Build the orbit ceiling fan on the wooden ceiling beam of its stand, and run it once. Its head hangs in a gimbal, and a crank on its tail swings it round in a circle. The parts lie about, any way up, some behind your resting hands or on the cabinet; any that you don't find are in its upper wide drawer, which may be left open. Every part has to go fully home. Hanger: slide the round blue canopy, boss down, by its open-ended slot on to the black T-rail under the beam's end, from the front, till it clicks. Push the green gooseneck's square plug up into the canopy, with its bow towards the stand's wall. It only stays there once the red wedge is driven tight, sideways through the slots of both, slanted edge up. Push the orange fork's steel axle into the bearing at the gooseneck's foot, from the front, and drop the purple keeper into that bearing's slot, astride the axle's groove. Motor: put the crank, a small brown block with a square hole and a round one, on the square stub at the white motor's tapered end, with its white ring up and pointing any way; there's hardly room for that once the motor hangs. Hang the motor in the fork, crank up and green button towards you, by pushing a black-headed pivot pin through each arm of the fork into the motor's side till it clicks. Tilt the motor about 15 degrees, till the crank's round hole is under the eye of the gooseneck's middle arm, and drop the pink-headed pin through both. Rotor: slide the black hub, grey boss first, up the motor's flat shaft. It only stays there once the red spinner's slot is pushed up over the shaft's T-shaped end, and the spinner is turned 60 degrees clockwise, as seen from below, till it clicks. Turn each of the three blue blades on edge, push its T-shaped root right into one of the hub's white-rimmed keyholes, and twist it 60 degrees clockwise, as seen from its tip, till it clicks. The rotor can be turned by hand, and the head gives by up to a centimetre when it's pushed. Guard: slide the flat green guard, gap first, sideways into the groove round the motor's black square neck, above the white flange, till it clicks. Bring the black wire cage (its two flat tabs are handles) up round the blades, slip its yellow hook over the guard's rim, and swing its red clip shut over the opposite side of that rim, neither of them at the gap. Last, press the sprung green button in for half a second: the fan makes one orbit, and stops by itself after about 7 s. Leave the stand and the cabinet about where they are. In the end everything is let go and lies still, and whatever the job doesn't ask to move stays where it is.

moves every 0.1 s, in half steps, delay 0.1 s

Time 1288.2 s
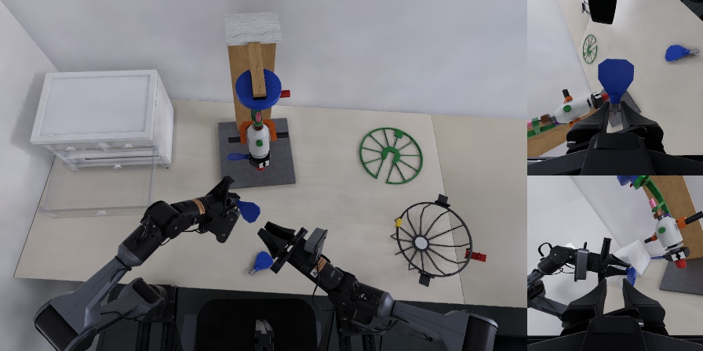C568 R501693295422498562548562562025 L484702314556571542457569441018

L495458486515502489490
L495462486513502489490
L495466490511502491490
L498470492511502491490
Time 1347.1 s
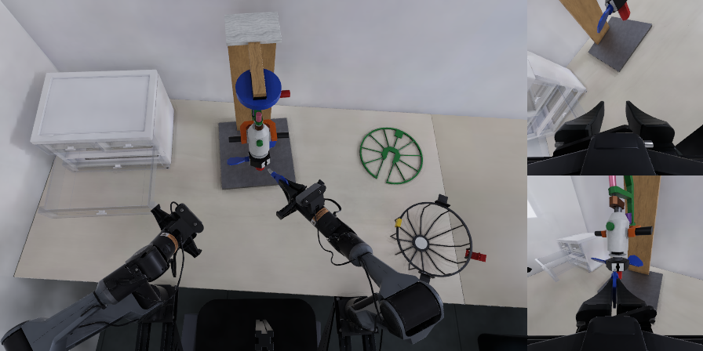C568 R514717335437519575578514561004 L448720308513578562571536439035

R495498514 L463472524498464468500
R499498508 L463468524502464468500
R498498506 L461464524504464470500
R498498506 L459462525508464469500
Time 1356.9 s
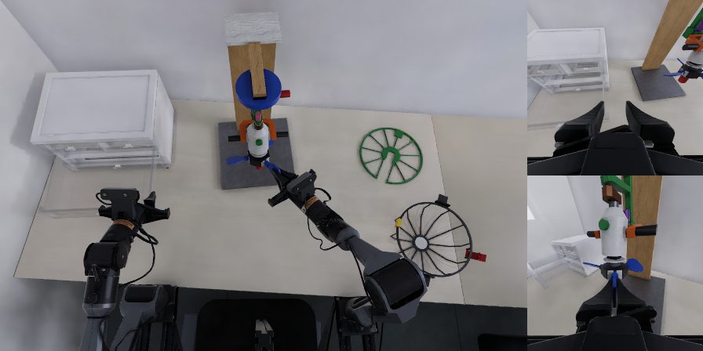C568 R509719344437516576578515561004 L425702319504563578600499496035

R496502500
R496502500
hold
hold
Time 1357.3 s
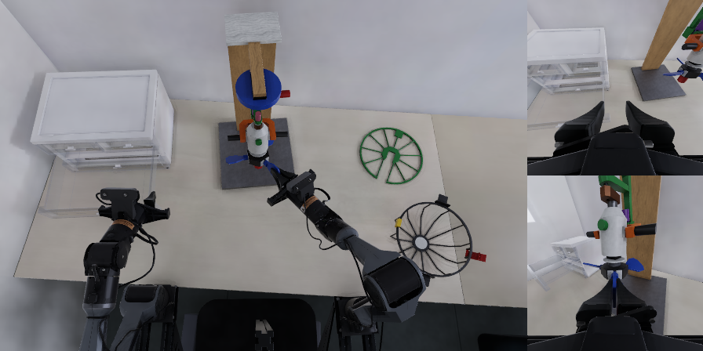C568 R509719344437516576578517560004 L425702319504563578600499496035

R494502504506498496498
R491502509511498489498
R487504513507498492498
R487504513502500498498
R491502511
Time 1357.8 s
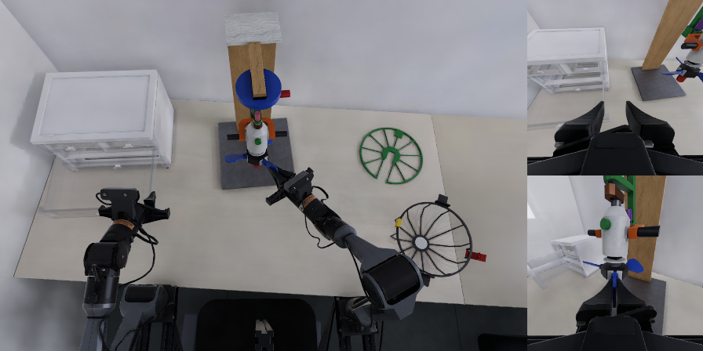C568 R507719345437515576578512562004 L425702319504563578600499496035

R494502506
R494502506
R496502506
R496502506
R496502506
R496502506
R496502506
R496502504
R496502504
R498502504
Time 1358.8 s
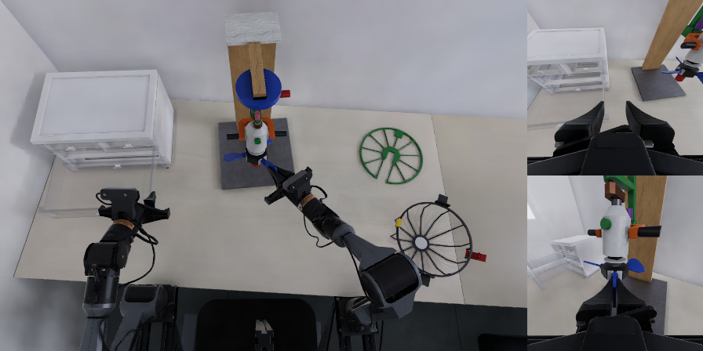C568 R507719345437515576578513562004 L425702319504563578600499496035

R498502504
R498502504
R496502506494502506498
R495502508491502511498
R497502510481504521498
R499502510474506532498
R499502510470508536498
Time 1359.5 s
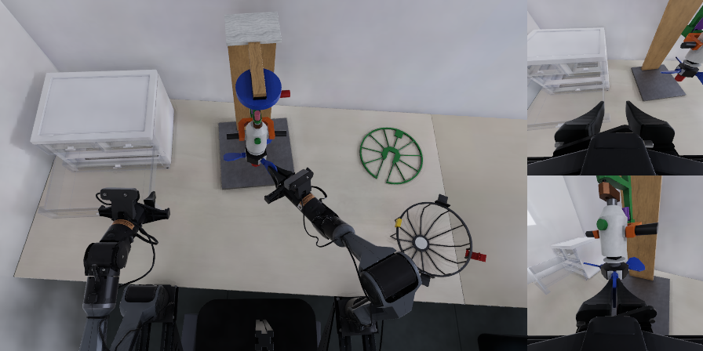C568 R507719346437515576577522559004 L425702319504563578600499496035

R499502508468508538498
R498504506468506538498
R498502506468508540498
R500502506468506538498
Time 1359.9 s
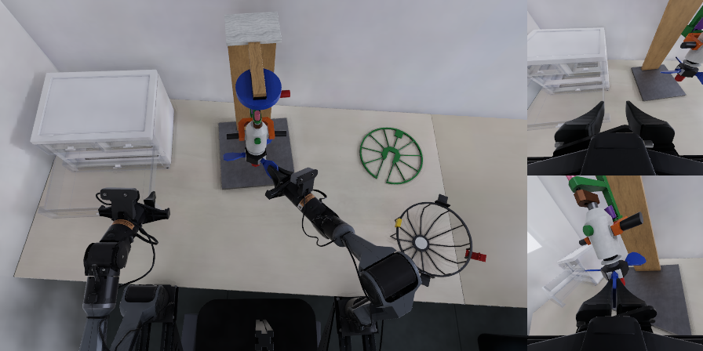C568 R507719346438515577572550548004 L425702319504563578600499496035

R500502504468506538498
R500504504466506540498
R500504504468506540498
R500502504468506538498
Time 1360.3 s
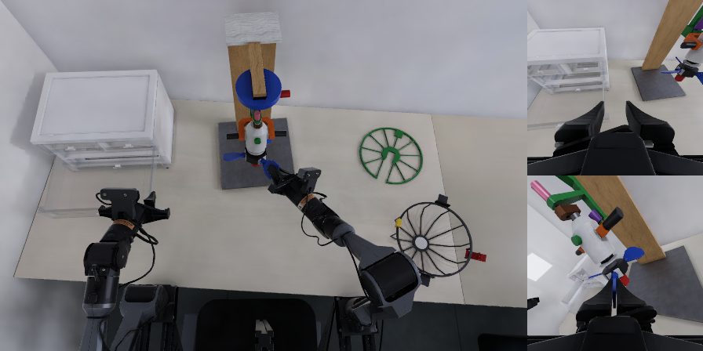C568 R507720346438516577560573533004 L425702319504563578600499496035

R498502504468506538498
R498502504468506538498
R498502504468506538498
R498502504468506538498
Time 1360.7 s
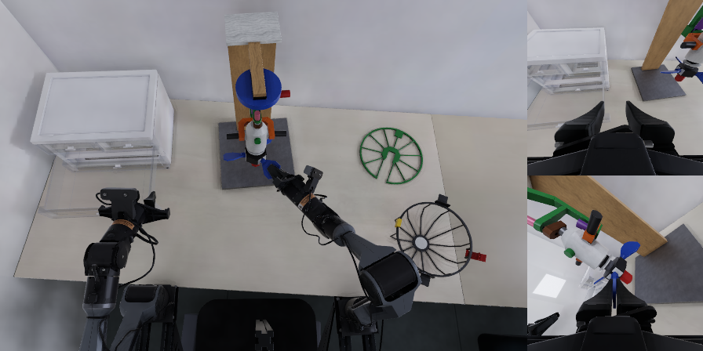C568 R507720346438516577543589516004 L425702319504563578600499496035

R498502502468506538498
R498502502480504525498
R498502504489502515498
R500502504493502510498
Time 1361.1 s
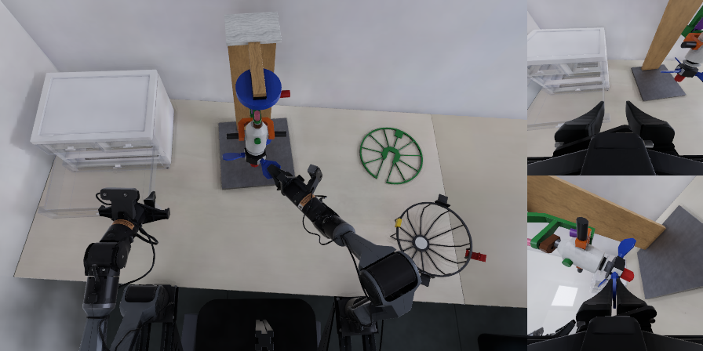C568 R507720346437516576532594506004 L425702319504563578600499496035

R500502504493504508498
R500502506493504508498
R500502506495504508498
R502502506495504508498
R502502506495504508498
R502502506493504508498
R502502506493504508498
R502502506493504508498
R502502506493504508498
R502502506495504508498
R506500500496502500498
R512498493498500494498
R517496487501500486498
